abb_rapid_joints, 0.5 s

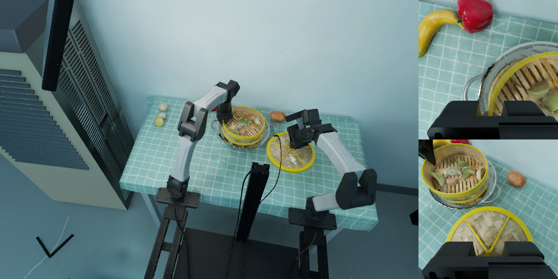R joints 20 70 60 -45 -8 -12, 265 -188 173, 48 32 -82, 55 -83 0, 11. L joints -22 120 106 -64 -10 -32, 391 148 115, 26 8 -96, 19 -98 -3, 6. Camera -490 57 1155, 59 11 -80, 17 -99 -1
T_ROB_R: MoveAbsJ [19.5,70.3,59.8,-44.8,-8.0,-11.6], vmax, fine, tool0;
T_ROB_R: g_MoveTo 11.3;
T_ROB_L: MoveAbsJ [-21.8,119.5,105.5,-63.5,-9.5,-31.6], vmax, fine, tool0;
T_ROB_L: g_MoveTo 6.1;

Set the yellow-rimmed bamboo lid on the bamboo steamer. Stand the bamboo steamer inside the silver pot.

T_ROB_R: g_MoveTo 0.0;
T_ROB_L: MoveAbsJ [-21.9,119.7,94.1,-49.3,-9.8,-31.7], vmax, fine, tool0;
T_ROB_L: g_MoveTo 0.0;
